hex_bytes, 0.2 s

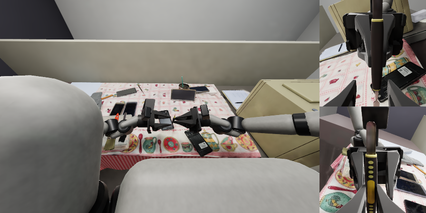R 68 344 267, -100 1 -1, -1 -33 94, 11. L 40 366 280, 100 0 0, 0 34 -94, 33. Base. Camera 508, 0 70 71, 100 0 0

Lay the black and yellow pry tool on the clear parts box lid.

8098158017FB8027F3FFF7FB7FE8298008008009F8800800800
